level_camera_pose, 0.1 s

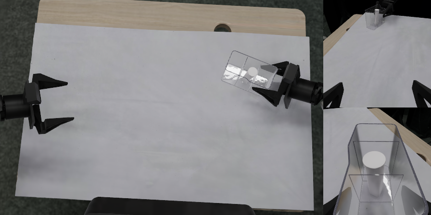R 268 1215 384, -87 33 37, 40 0 92, 62. L -234 1110 293, 92 34 19, 21 0 -98, 89. Camera 1272, 0 97 24, 100 0 0
R567804346413533537540500592062 L442777323592534519521500402089

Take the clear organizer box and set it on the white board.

R567804346413533537540500592090 L442777323592534519521500402090
